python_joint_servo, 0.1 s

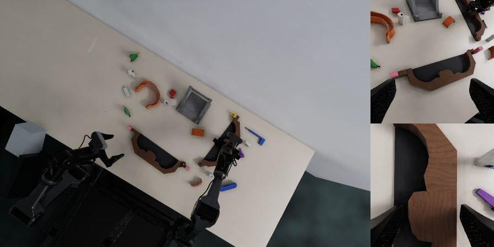R joints 3 128 -92 -7 41 14, 502 -281 27, 33 -5 -94, -13 -99 1, 76. L joints -6 54 -46 -31 55 26, 226 186 254, 51 -46 -73, -43 -87 25, 100. Camera 399 -84 1314, 7 5 -100, 50 -86 -1
right.servo_j([0.058, 2.231, -1.605, -0.126, 0.708, 0.252])
right.gripper.move(0.076)
left.servo_j([-0.100, 0.947, -0.804, -0.543, 0.960, 0.450])
left.gripper.move(0.100)

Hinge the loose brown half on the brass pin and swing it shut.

right.servo_j([0.055, 2.248, -1.614, -0.130, 0.683, 0.262])
